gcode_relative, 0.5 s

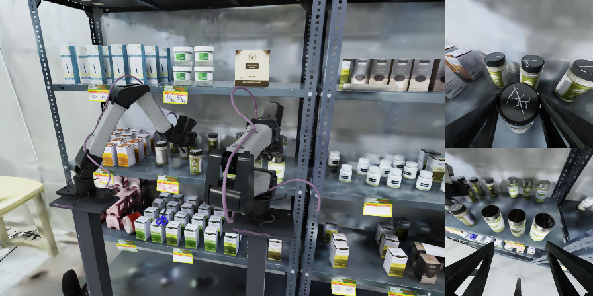R 206 -289 179, 86 20 -48, 22 -98 0, 80. L 493 119 99, 91 28 -29, 29 -96 -1, 56. Camera -730 -366 477, 93 22 -31, 23 -97 0

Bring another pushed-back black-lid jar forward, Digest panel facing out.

T1 G91 G1 X0.0 Y0.0 Z0.0 A0.0 B0.0 C0.0 S80.5
T2 G91 G1 X-8.0 Y-14.6 Z28.1 A-0.1 B-0.8 C-8.4 S42.0
